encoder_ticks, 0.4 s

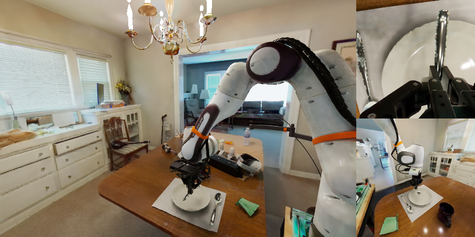R joints -9 23 3 -133 6 155 75, 506 -42 96, -3 7 -100, 100 5 -3, 10. Camera 147 516 627, 60 -77 -21, -79 -61 -1
1946,2307,2086,531,2111,3817,2903,10

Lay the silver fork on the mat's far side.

1979,2541,2058,927,2062,3672,2872,0
